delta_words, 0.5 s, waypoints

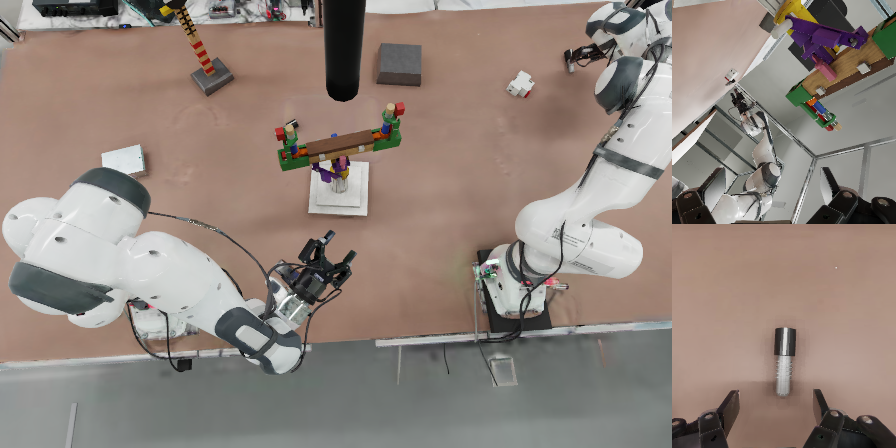R 858 1090 928, -4 94 35, 100 1 10, 68. L 17 903 229, 63 -11 77, -60 -70 39, 84. Camera 1164, 0 96 29, 100 0 0

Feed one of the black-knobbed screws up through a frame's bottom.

R right 3 down 25 away 55 tipaway 2 cw 5 tipleft 1 open 1 L right 0
